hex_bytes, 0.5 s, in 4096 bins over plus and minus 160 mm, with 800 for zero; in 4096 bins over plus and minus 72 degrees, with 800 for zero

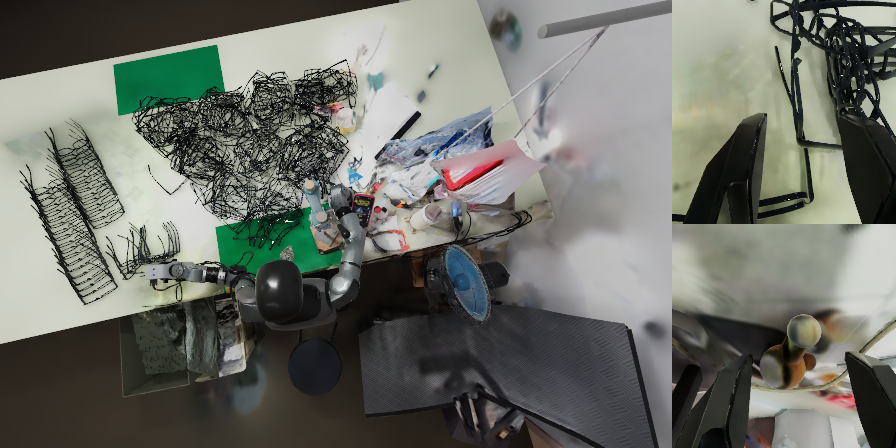R 83 1114 285, 42 91 5, -15 1 99, 47. L -683 1046 -16, -87 49 -3, -5 -5 100, 35. Camera 1133, 0 99 16, 100 0 0

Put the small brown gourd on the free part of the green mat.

7DE7E085180E7D07E8FAA800800800800800800911
